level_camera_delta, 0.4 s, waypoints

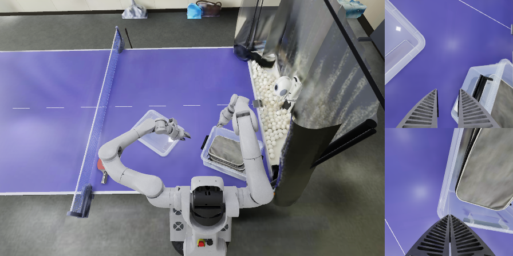R 168 1301 707, -28 96 2, -17 -3 -99, 0. L -60 1322 624, 43 89 18, 89 -45 12, 41. Camera 1517, -1 88 47, 100 2 0

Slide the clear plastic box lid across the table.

R490501503492525503500 L460511521501498507499
